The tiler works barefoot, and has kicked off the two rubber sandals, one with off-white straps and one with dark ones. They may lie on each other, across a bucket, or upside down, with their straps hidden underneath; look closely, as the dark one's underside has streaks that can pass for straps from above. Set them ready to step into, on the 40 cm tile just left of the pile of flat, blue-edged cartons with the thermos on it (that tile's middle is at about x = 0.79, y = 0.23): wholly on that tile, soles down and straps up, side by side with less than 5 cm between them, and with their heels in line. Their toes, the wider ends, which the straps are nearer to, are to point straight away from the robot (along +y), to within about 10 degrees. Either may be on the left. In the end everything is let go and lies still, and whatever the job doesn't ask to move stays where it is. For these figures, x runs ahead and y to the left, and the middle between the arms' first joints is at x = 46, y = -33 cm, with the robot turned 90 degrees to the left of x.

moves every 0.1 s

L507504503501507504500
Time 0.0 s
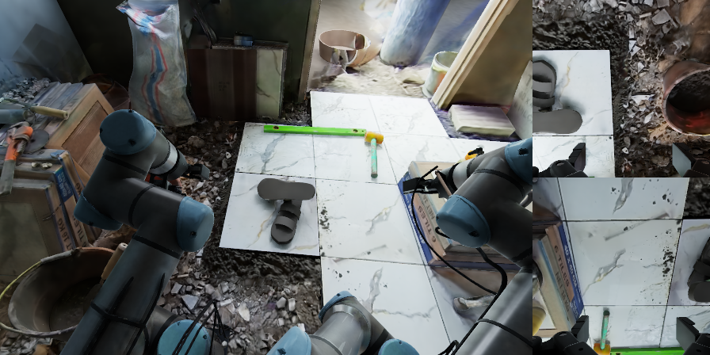C549 R610637357503588547400499509088 L449638368504589545400500509088

L515508506501514507500
L537520515503525513500
L557530523503533517500
L574540530504538520500
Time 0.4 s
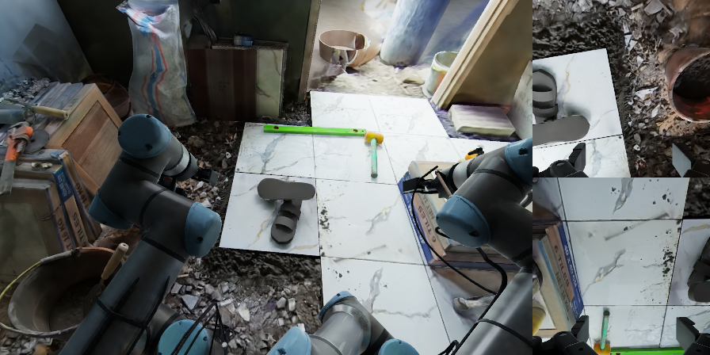C549 R610637357503588547400499509088 L457642371504589546404491526088

L586547535504540522500
L592551537504540522500
L596553538504539522500
L597555538504538521500
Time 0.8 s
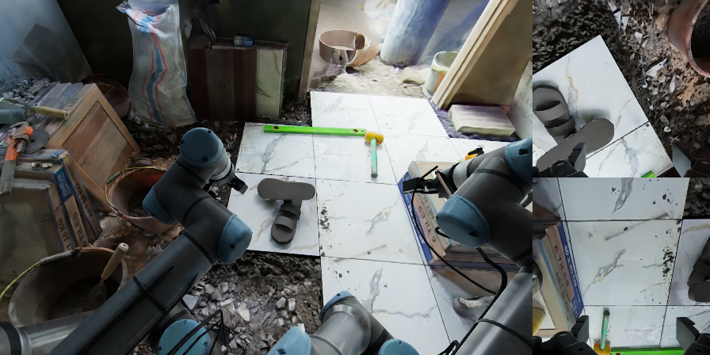C549 R610637357503588547400499509088 L478654379504588548421473555088

L597556538504537521500
L596557538504536521500
L595558539503535520500
L594560539503534520500
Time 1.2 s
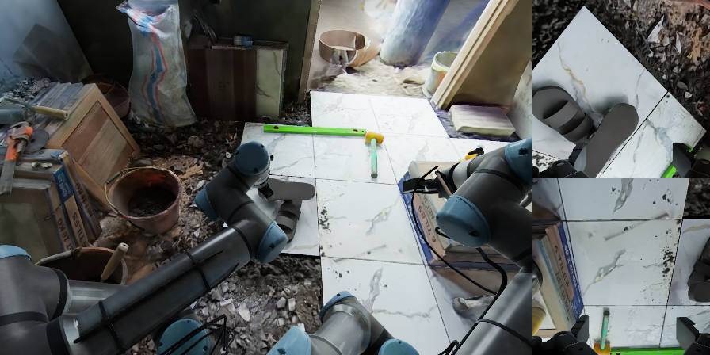C549 R610637357503588547400499509088 L502667388503587550447459574088

L594561539503534520500
L593562540503533520500
L592563541504533520500
L588565541503532520500
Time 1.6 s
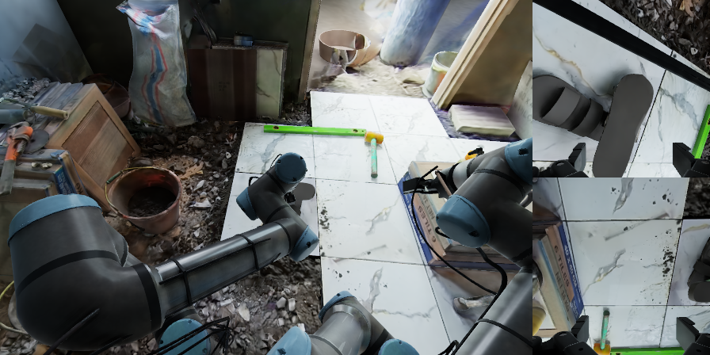C549 R610637357503588547400499509088 L524682397503586552477451584088

L585566541503531519500
L573564537503527516500
L561561534502522514500
L543550526502515509500
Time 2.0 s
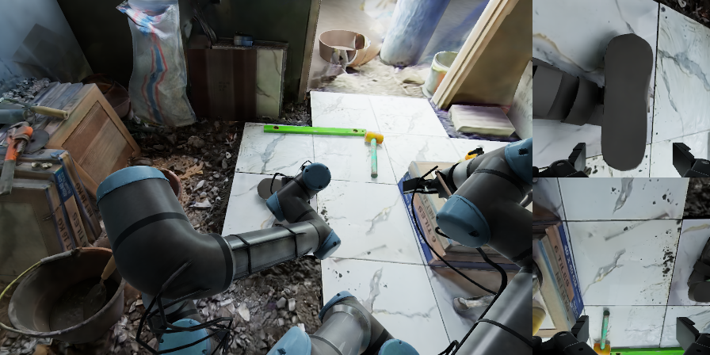C549 R610637357503588547400499509088 L542697406503585553503447585088

L529540520501509506500
L517527512501505503500
L510516507
L505508504
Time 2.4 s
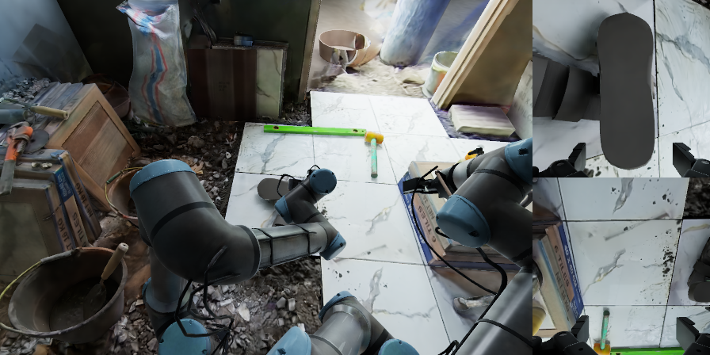C549 R610637357503588547400499509088 L547705410503584554510446584088

L503504502
L502501501
hold
hold
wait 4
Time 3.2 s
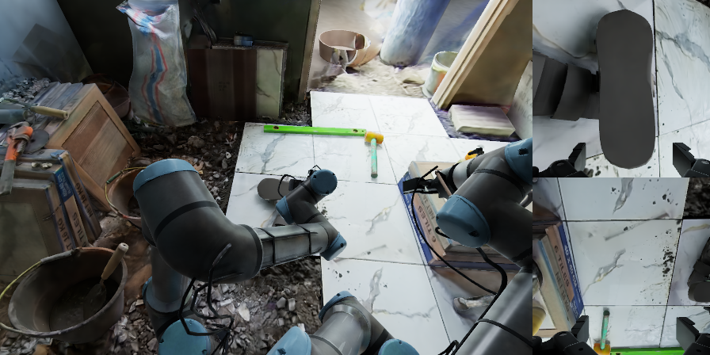C549 R610637357503588547400499509088 L548706410503584554511446584088

L500511508
L500522516500499501500
L500529520
L500532523
L499532522
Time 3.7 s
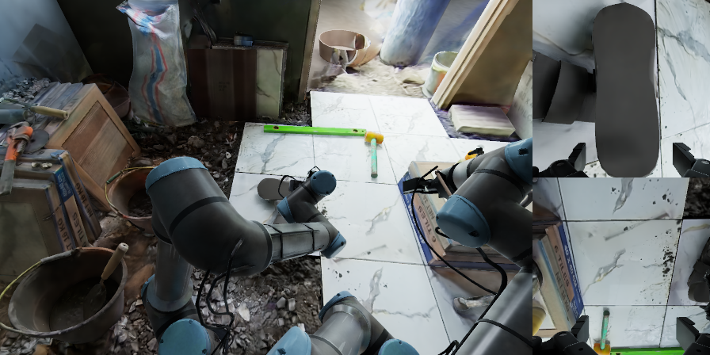C549 R610637357503588547400499509088 L549712414502584554511446584088

L499531521
L499528518
L499525516
L499518512
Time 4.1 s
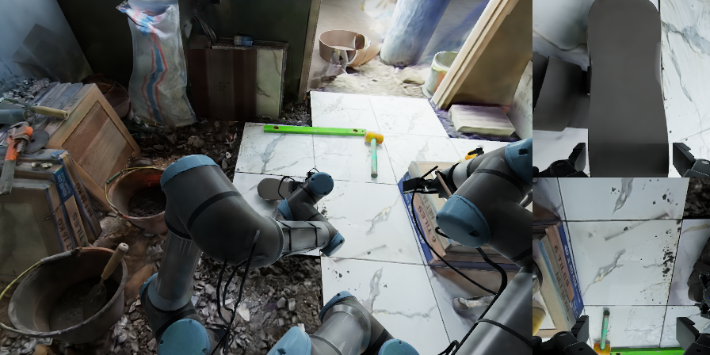C549 R610637357503588547400499509088 L549718418502584554511446584088

L499512508
L499507505500500500470
L499504502500500500470
L499502501500500500470
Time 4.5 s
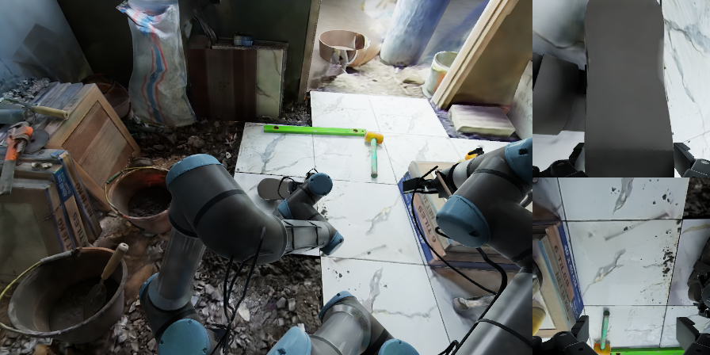C549 R610637357503588547400499509088 L549721420502584554511446584080

hold
L499500500500500500485
L499500500500500500485
L499500500500500500485
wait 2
R498501502500494502500 L500488499
R497503504500487504500 L500476499
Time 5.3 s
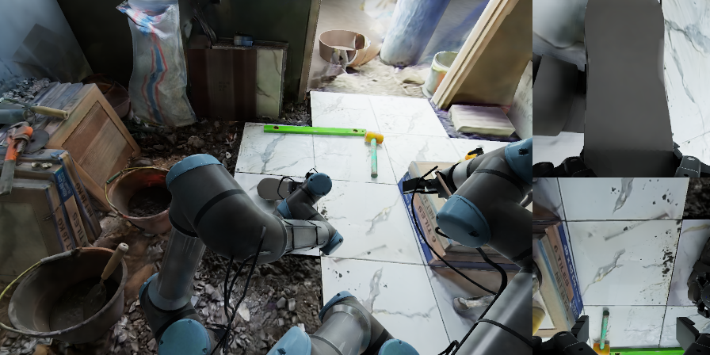C549 R610637357502588547400499507088 L549720420502584554511446584073

R489509515501473509500 L501454498
R483514524503461513500 L503435497500500498490
R474520536507450517500 L508417492497503490490
R467525545510444520500 L513405486493506482490
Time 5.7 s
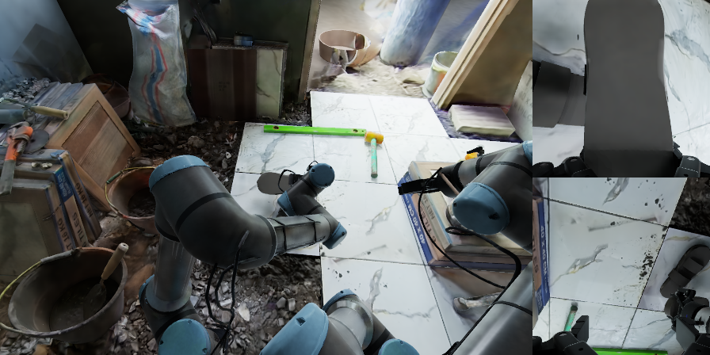C549 R606640362480586546403489478088 L549707419505585553510447584073

R461529551516442523500 L519400477488509472490
R456531554519441524500 L523398470483512464490
R452532555524444525500 L527404463480515458490
R449533555527447526500 L529410459477516454490
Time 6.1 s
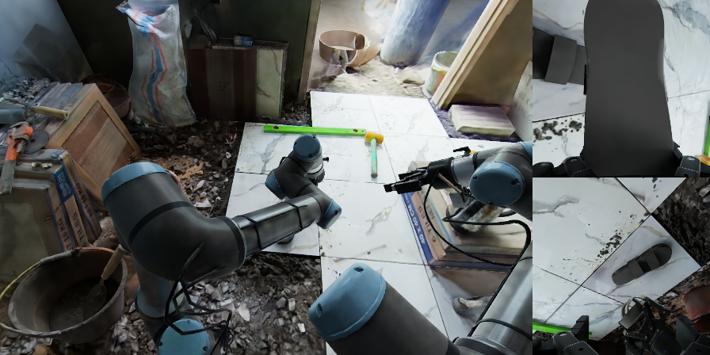C549 R596648375443572538429479433088 L554685413532586539505457590073

R447533552529452526500 L530420457475517453490
R445533549530456526500 L530428457474518452490
R447530541528463524500 L529438459473518454490
R449527535525469522500 L527445461472519455490
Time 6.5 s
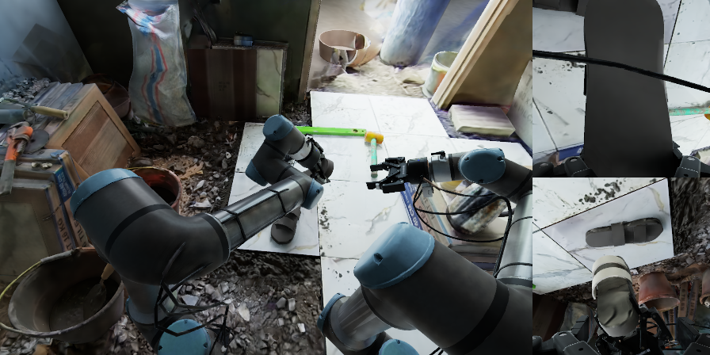C549 R583655387417550526464488407088 L561668402567573513505478597073

R457521525520478517500 L522458468475517460490
R465516517515484513500 L517467474477516465490
R476511510509490509500 L511476482482513473490
R485506506505495505500 L506484488486510480490
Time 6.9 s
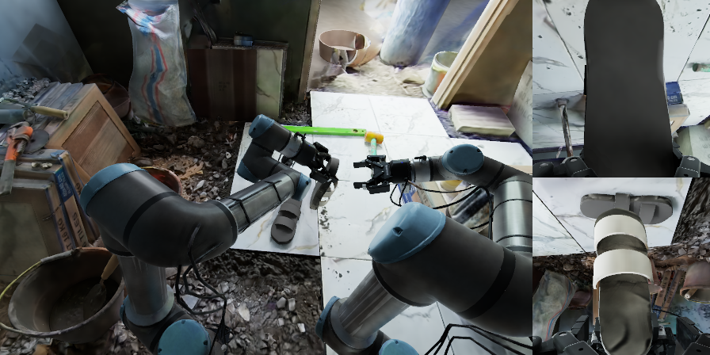C549 R575660392409537519479498402088 L566660395585552492514494599073

R492503503503497503500 L503490493491506488490
R496502502 L502494497495504493490
R498501501 L501496499497502496490
L501498500
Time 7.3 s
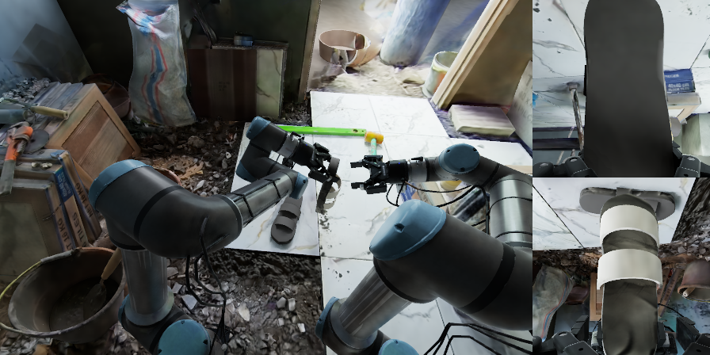C549 R573660392408534518481500402088 L566658394589543484518500598073

L501498500
hold
hold
hold
